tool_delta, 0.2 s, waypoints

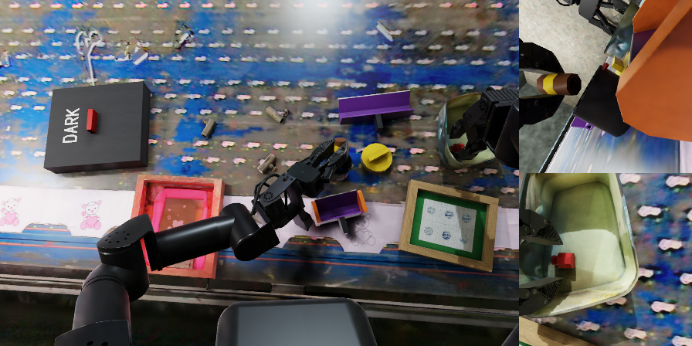R 452 980 359, 0 100 -1, 5 -1 -100, 48. L 132 913 342, 67 22 71, -70 49 52, 28. Camera 1015, -8 95 29, 100 8 0

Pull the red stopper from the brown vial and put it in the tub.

R500500492500500500501 L493495498500500500472
